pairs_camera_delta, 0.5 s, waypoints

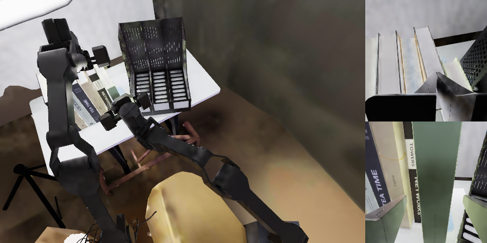R -239 -78 801, -58 -59 56, 81 -52 28, 69. L -335 -199 727, -21 -26 94, 95 -29 13, 0. Camera 798, -2 -49 -87

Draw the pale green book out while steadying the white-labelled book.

R: position x=-6 y=-8 z=+6 rotation rx=+0.2 ry=+0.2 rz=-0.3 grip=-69 | L: position x=+6 y=+3 z=+16 rotation rx=+0.5 ry=+0.0 rz=+0.6
